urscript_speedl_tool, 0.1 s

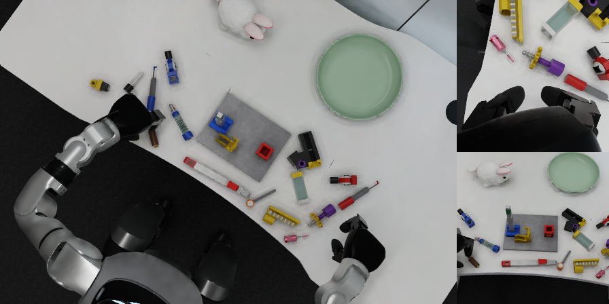R 245 1323 -88, -29 94 18, 51 0 86, 20, tips -10 62 133, -10 90 131, -47 33 64. L -194 1358 148, 6 98 -17, 87 3 49, 24, tips 5 66 124, 7 97 131, 44 39 55. Camera 1392, 0 100 7, 100 0 0

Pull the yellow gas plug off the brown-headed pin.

speedl(in_tool([0.000, 0.000, 0.000, 0.00, 0.00, 0.00]), a=5) # right
rq_move(206) # right
set_thumb([0.000, 0.000, 0.000]) # right
set_index([0.000, 0.000, 0.000]) # right
set_middle([0.000, 0.000, 0.000]) # right
speedl(in_tool([0.000, 0.000, 0.000, -0.03, 0.00, -0.01]), a=5) # left
rq_move(176) # left
set_thumb([0.000, 0.000, 0.000]) # left
set_index([0.000, 0.000, 0.000]) # left
set_middle([0.000, 0.000, 0.000]) # left
